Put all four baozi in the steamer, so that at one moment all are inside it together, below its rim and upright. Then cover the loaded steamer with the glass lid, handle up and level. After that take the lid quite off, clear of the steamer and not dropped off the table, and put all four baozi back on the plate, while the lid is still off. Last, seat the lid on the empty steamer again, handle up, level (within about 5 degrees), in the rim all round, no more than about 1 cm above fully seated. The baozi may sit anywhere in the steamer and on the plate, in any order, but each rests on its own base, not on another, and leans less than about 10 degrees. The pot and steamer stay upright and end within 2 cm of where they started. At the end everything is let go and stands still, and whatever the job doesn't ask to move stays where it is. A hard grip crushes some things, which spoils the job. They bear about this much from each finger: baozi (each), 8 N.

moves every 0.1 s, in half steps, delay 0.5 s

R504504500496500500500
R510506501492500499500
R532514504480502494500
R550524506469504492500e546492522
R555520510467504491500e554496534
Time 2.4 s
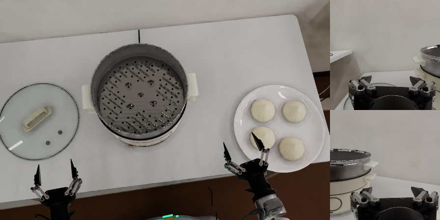C572 R550758311471519594595492531090e585726153 L417754293479516597598511519090e438723133

R555520510465502489500
R555520512465502489500
R555518516467502491500
R553520518467502491500
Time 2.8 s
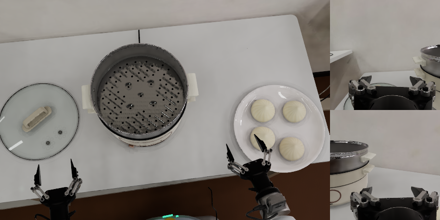C572 R554763311473532591595494531090e588726154 L417754293479516597598511519090e438723133

R557524516467504489500e695382625
R540518507479496486500
R540520505479494484500
R534528503475500492500e583412593
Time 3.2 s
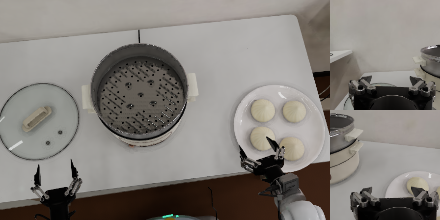C572 R565771311477558578595497530090e599724163 L417754293479516597598511519090e438723133

R541520509479500490500
R529508510489498491500
R521508508490500493500e528454550
R518512503488502495500e528450552
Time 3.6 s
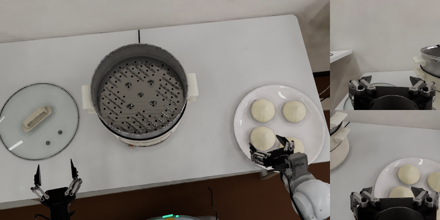C572 R573775312481573566596500527090e622712180 L417754293479516597598511519090e438723133

R524510506488500495500
R519506508490500495500
R515506507492500497500e513466539
R515506507492500497500e513464539
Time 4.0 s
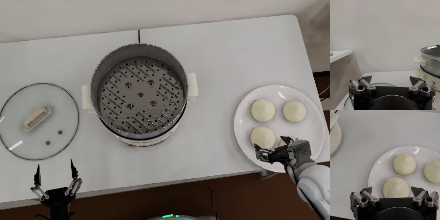C572 R578780312484582555596500527090e633700193 L417754293479516597598511519090e438723133

R519506508492500495500
R515504507494502496500
R508500507
R504498504e503486510
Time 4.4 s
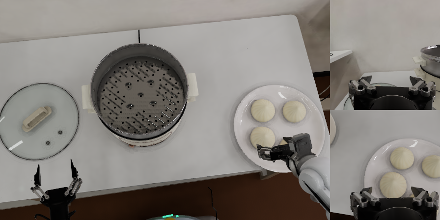C572 R581782312486586548597501526090e636693201 L417754293479516597598511519090e438723133

Re504488506
R504500502
hold
hold
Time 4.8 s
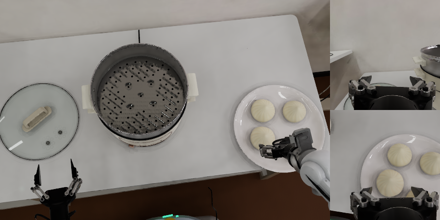C572 R583784313488589544597500526090e638689207 L417754293479516597598511519090e438723133

hold
hold
hold
hold
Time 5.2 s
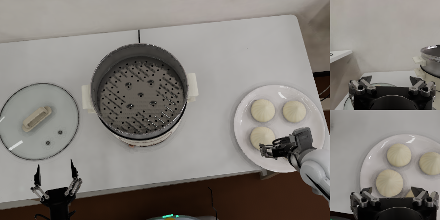C572 R583784313489589544597500525090e638688208 L417754293479516597598511519090e438723133

R498522504
R495544510
R487562515e484540521
R482568521e482540531
R486568527
R484554525
R485542519
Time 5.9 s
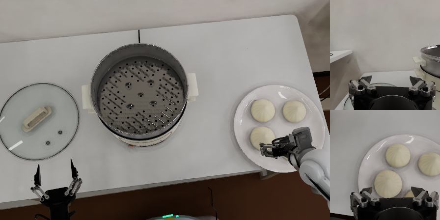C572 R584786314489589544597499525090e637690209 L417754293479516597598511519090e438723133

R489522511500498502485e496502522
R492508503500500502485e503490516
R500498502500500500489
hold
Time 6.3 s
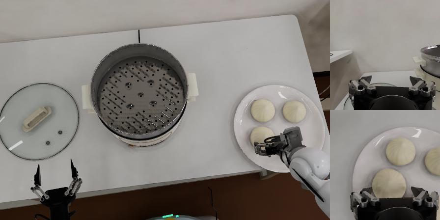C572 R583799318490589544597499525090e634698213 L417754293479516597598511519090e438723133

hold
hold
hold
R498492500
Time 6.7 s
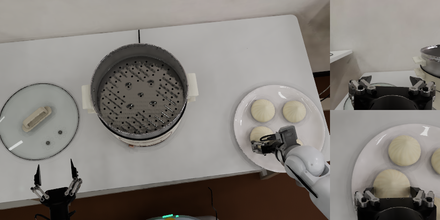C572 R581803320488589544597500525079e632700216 L417754293479516597598511519090e438723133

R500484500
R496444502
R494410504e527434512
R473386512502494500500e525430520
R465380515502490496500
R434390523504490498500
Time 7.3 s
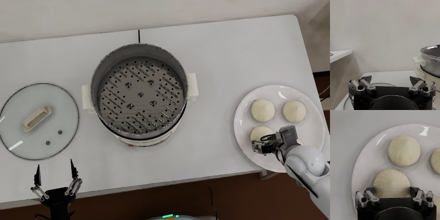C572 R581803320488589544597500525077e633699216 L417754293479516597598511519090e438723133

R416404524504488500500
R404408527504484500500
R403406533506484498500
R397406536506484498500
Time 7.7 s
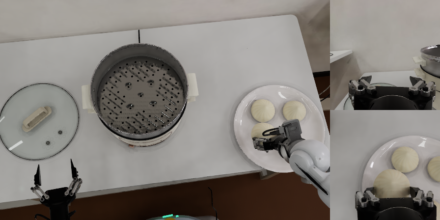C572 R577787319487590542596501527077e636690219 L417754293479516597598511519090e438723133

R393408532504484500500
R393408532504484500500
R393410530506484500500
R396416526506486500500
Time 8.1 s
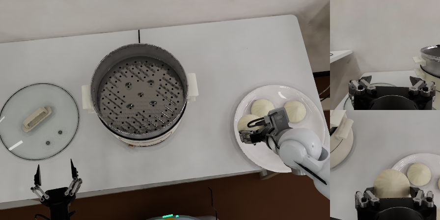C572 R562770322484590541594501534077e636680230 L417754293479516597598511519090e438723133

R402422523504490500500
R439452515502494498500e466468550
R473480510e484480523
R498498504
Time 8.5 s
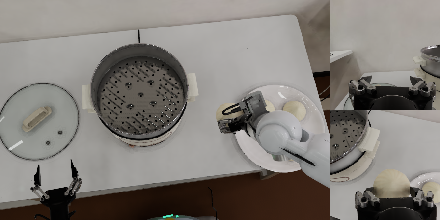C572 R543755326481590540591501542077e630671246 L417754293479516597598511519090e438723133

hold
hold
hold
R482500503
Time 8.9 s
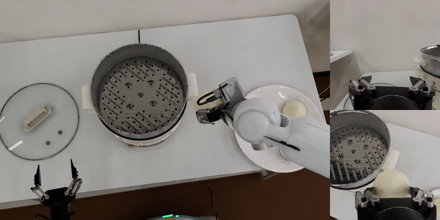C572 R528743329478589540588500547077e623665258 L417754293479516597598511519090e438723133

R463500505
R439500507
R427500508e448474554
R419500508e439466558
R421496512
R419496512
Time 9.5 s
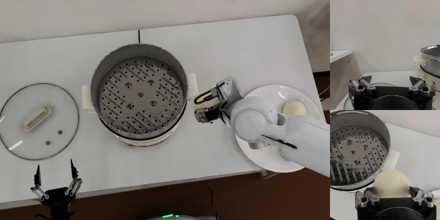C572 R526743330479589540589500546077e621664260 L417754293479516597598511519090e438723133

R419500508
R417502508e432484545
R419506508e429482541
R421508510
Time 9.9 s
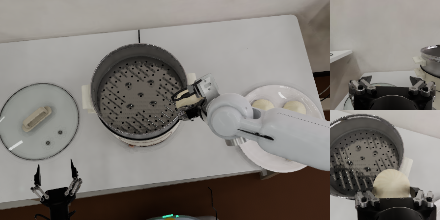C572 R513743332479589540589500546077e611661270 L417754293479516597598511519090e438723133

R431530507
R444552504
R452568498
R468570498e463524513
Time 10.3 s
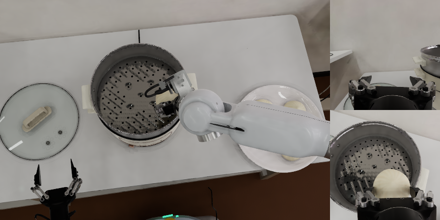C572 R498743334479589540589500546077e599660279 L417754293479516597598511519090e438723133

R484564495e477518508
R498556496
R498546496
R498538496
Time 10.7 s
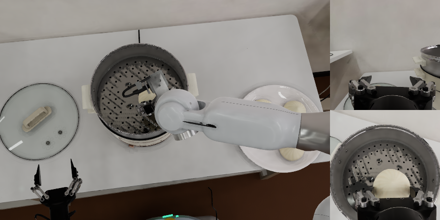C572 R486749337479589541589499546077e587661285 L417754293479516597598511519090e438723133

R498524496
R498520496
R498520498
R498522496
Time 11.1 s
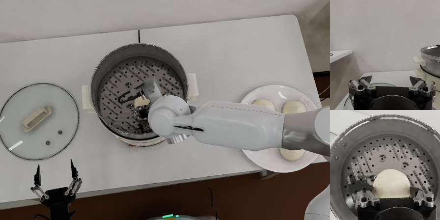C572 R483760337479589541588499547077e583665286 L417754293479516597598511519090e438723133

R498520496e494496502
R498518496e494496502
R500516500
R498510502
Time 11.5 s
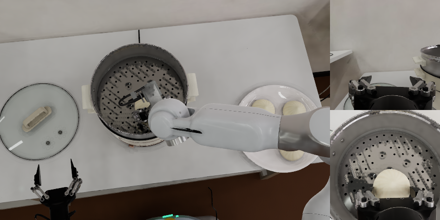C572 R483765337479589541588499547077e582667286 L417754293479516597598511519090e438723133

R500508498500500502513
R498504496500500502513
R500504496500500500510
R500504494
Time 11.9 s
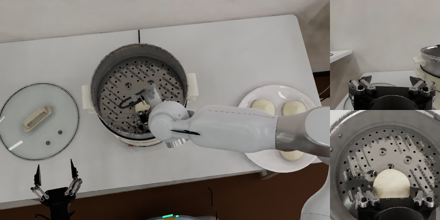C572 R483768336479589540588500547077e581668287 L417754293479516597598511519090e438723133

R498504494
R498502496
hold
hold
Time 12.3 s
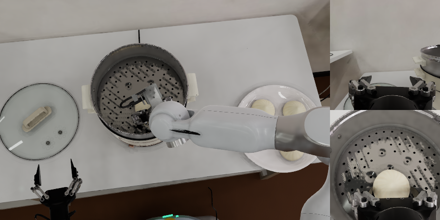C572 R483769337479589541589500546088e581668287 L417754293479516597598511519090e438723133

hold
hold
hold
R500496500
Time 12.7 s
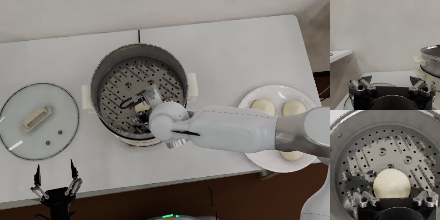C572 R483769336479589541588500547089e581668287 L417754293479516597598511519090e438723133

R500494500
R500456502
R502418502
R515384511
R535376511
R557406512502504502500
R567440513502508502500
R576466508502510500500
R576478506502510500500
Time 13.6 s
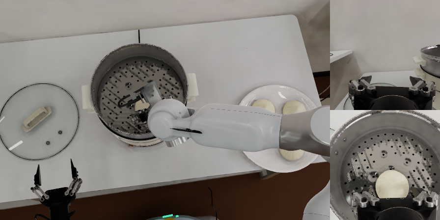C572 R484760335479590539588500547089e583664286 L417754293479516597598511519090e438723133

R580488504500510500500
R584496504500510500500
R582500506500510500500
R582504504500510500500e553488460
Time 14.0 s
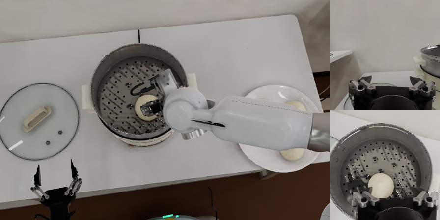C572 R494745336480589540589500545089e593656282 L417754293479516597598511519090e438723133

R580504504500510500500e549488460
R580506504500510500500
R578512504500510500500
R580518502500510500500
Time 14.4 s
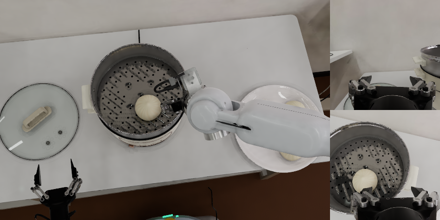C572 R508743336482589542592500539089e604654275 L417754293479516597598511519090e438723133

R576528502500510500500
R574534500500510502500
R572538498498510502500
R572542498498510500500
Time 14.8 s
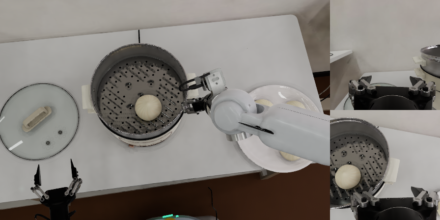C572 R523745337485589543594500534089e613653268 L417754293479516597598511519090e438723133

R568546499500510500500
R568548499498512500500e520506475
R568550499498512500500e516506477
R566548503500510500500
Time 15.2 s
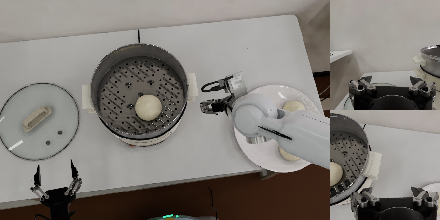C572 R537750337487589544596500528089e620656261 L417754293479516597598511519090e438723133

R566550501500510500500
R566552499498510498500
R566552499498510500500
R564550501498510500500
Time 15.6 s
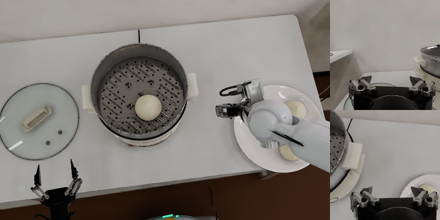C572 R549759337489589545597500522089e625658255 L417754293479516597598511519090e438723133

R568552499498512498500
R564552499500510500500
R560548497500508500500
R546534498498506500500
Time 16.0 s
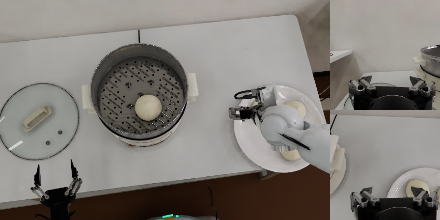C572 R560768337492589545599500517089e628660252 L417754293479516597598511519090e438723133

R536526499
R532524502
R534524499
R530520500
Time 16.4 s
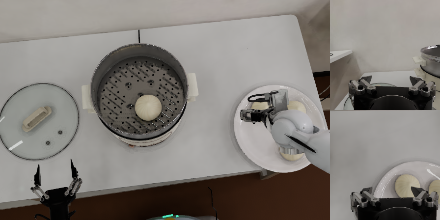C572 R571777338495589546599500511089e629663249 L417754293479516597598511519090e438723133

R526516500
R522514502
R518512501
R518510501e505512492
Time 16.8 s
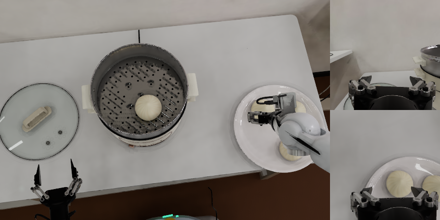C572 R577783337495589545600501510089e630664248 L417754293479516597598511519090e438723133

R516510499e505512492
R516510499
R512506501
R510502503
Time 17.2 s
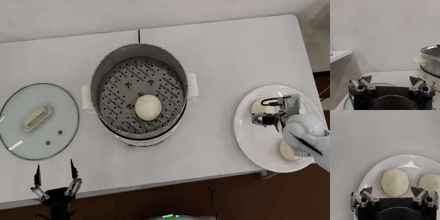C572 R581786337495589545600501510089e631665247 L417754293479516597598511519090e438723133

R506500502
R506500502
R506500502
R504500502
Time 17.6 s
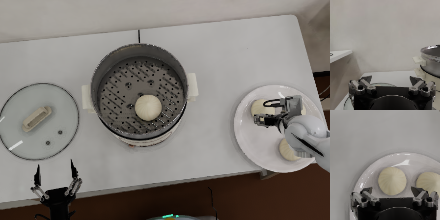C572 R583788337495589545600500510089e631666246 L417754293479516597598511519090e438723133

hold
hold
hold
hold
hold
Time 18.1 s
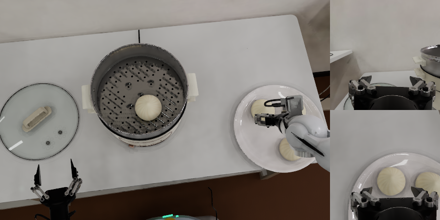C572 R584788337495589545600500509089e631666246 L417754293479516597598511519090e438723133

R500508504
R499516508
R496540520
R494560528
R494570530
R492560521
R493548517
R493526508498500498485
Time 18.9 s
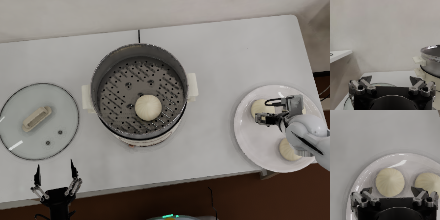C572 R584790339496589546600501509089e630667248 L417754293479516597598511519090e438723133

R496510500500500498485e498514500
R496502498500500500489e502510494
R496504496
R498504496
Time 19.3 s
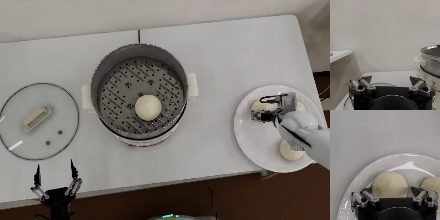C572 R584801345496589546600500509089e625672255 L417754293479516597598511519090e438723133

R498502496
R498502496
R498496498
R498492498
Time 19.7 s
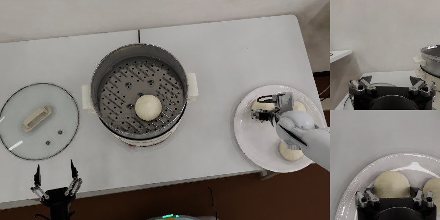C572 R584803346496589546600500508077e623675256 L417754293479516597598511519090e438723133

R496452500
R496412502
R475380514504494502500
R459372515506488502500
R433382513506480502500e516472479
R417394512504474502500e507478492
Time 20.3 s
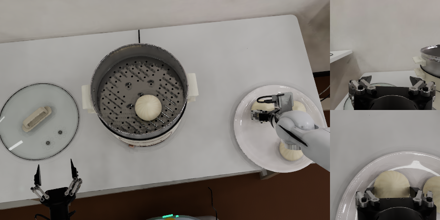C572 R583802344496590544600500509076e624674255 L417754293479516597598511519090e438723133

R403404509504472502500
R399408510506472502500
R393410508506470500500
R393410508504470500500
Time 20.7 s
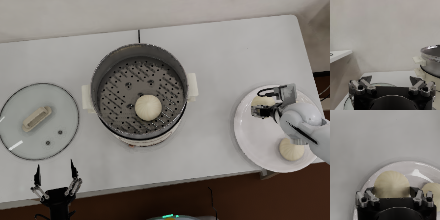C572 R578783343494590543599500515076e628666251 L417754293479516597598511519090e438723133

R393410508504470502500
R391410508504470502500e467446540
R397414506504476502500e459426543
R403414507504480500500
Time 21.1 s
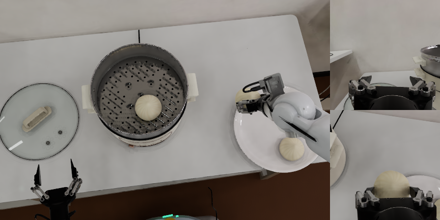C572 R560766343485590541594500534076e628662252 L417754293479516597598511519090e438723133

R441444510504488498500
R475474508504494500500
R498494504
R500494504
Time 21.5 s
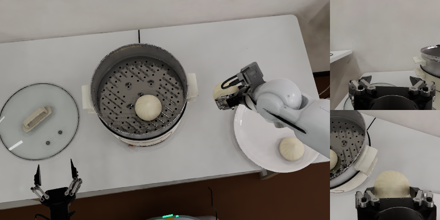C572 R540752342476590537586501551076e623656258 L417754293479516597598511519090e438723133

R500494506
R500494506
R500494504
R500494502
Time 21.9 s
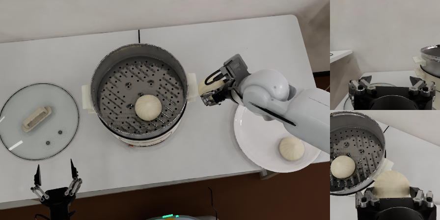C572 R531744342474589536582501557076e618648263 L417754293479516597598511519090e438723133

R500496502
hold
hold
hold
R492500499
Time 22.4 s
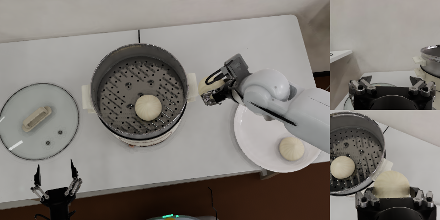C572 R531743343474589537582500557076e618648262 L417754293479516597598511519090e438723133

R486500499
R458502497500494498500e468470526
R434502495500488498500e451462538
R424500496500480498500
R424498498500478500500
R426502498500478498500
R424504496500476498500e435468537
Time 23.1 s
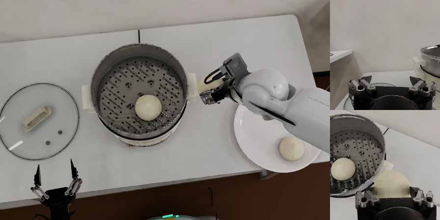C572 R529743343473589537582501557076e617647264 L417754293479516597598511519090e438723133

R422506496500476500500e429460537
R428502501500478496500
R426500500500478496500
R424500498500476498500
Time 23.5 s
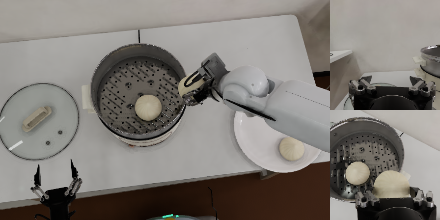C572 R514742343469589534574500567076e607642270 L417754293479516597598511519090e438723133

R424504496500476500500e428476525
R424506496500478500500e420472524
R428504499502478496500
R426500500502476498500
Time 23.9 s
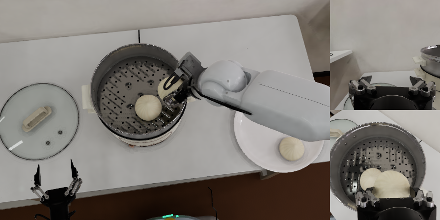C572 R499743342464589528562501578076e596637277 L417754293479516597598511519090e438723133

R424506498500478498500
R424512498500478498500e415492516
R422516494500478498500e411494513
R440536499502486496500
